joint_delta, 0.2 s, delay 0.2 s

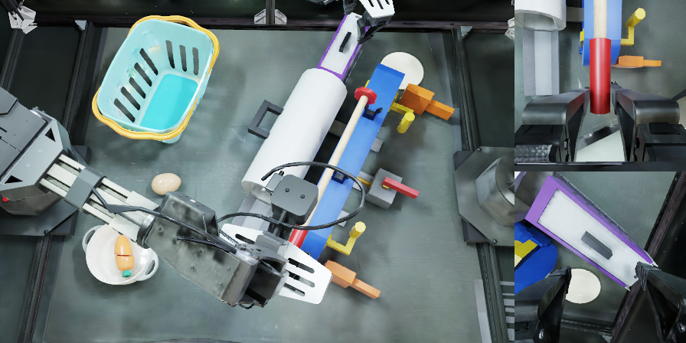R joints -47 16 -3 5 73 -65, 322 -167 133, -4 10 -99, 96 26 -1, 69. L joints -27 28 -29 23 84 -95, -167 -25 208, 26 -29 -92, -42 -89 16, 20. Camera -280 9 855, 36 2 -93, 2 -100 -1

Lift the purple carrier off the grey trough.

R492511479515515399501 L558514477490483558480
